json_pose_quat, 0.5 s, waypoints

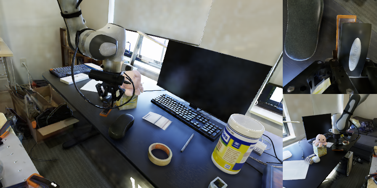R 473 31 100, -1 2 -100, -51 86 2, 33. Camera 56 -452 466, 73 54 -42, 64 -75 16
{"arm": {"position": [0.473, 0.031, 0.100], "rotation": [0.004, 0.263, -0.965, -0.010], "gripper": 0.033}}

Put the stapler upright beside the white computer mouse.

{"arm": {"position": [0.498, 0.135, 0.055], "rotation": [0.003, 0.291, -0.957, -0.002], "gripper": 0.000}}
